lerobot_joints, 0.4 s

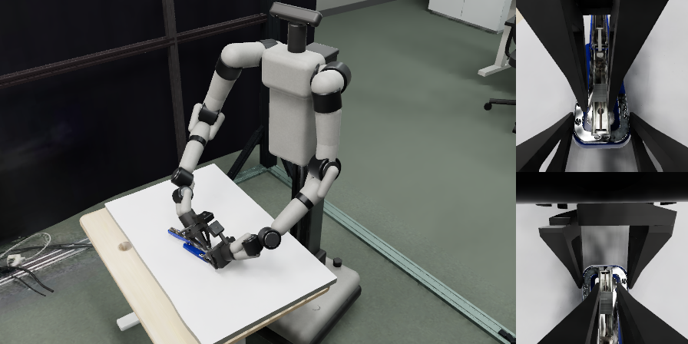R joints -6 28 -29 -86 -18 3 -60, 463 -39 45, 0 67 -74, 100 1 0, 17. L joints -4 12 -22 -63 -21 -17 -61, 460 -20 17, 0 -82 -57, -100 1 -1, 56. Torso joints 640. Base. Camera 1396 920 1255, -65 -51 -56, -62 78 0
{"right_j1.pos": -5.9, "right_j2.pos": 27.7, "right_j3.pos": -29.1, "right_j4.pos": -85.7, "right_j5.pos": -18.3, "right_j6.pos": 2.8, "right_j7.pos": -60.3, "right_grip.pos": 18, "left_j1.pos": -4.5, "left_j2.pos": 11.7, "left_j3.pos": -21.5, "left_j4.pos": -63.0, "left_j5.pos": -21.3, "left_j6.pos": -17.2, "left_j7.pos": -60.6, "left_grip.pos": 62, "t1.pos": 640.0, "forward.pos": 0.0, "left.pos": 0.0, "turn_left.pos": 0.0}

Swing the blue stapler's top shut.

{"right_j1.pos": -5.8, "right_j2.pos": 28.3, "right_j3.pos": -29.1, "right_j4.pos": -86.6, "right_j5.pos": -17.9, "right_j6.pos": 3.0, "right_j7.pos": -60.3, "right_grip.pos": 48, "left_j1.pos": -4.5, "left_j2.pos": 11.7, "left_j3.pos": -21.5, "left_j4.pos": -63.0, "left_j5.pos": -21.3, "left_j6.pos": -17.2, "left_j7.pos": -60.6, "left_grip.pos": 17, "t1.pos": 640.0, "forward.pos": -0.1, "left.pos": -0.1, "turn_left.pos": 0.0}
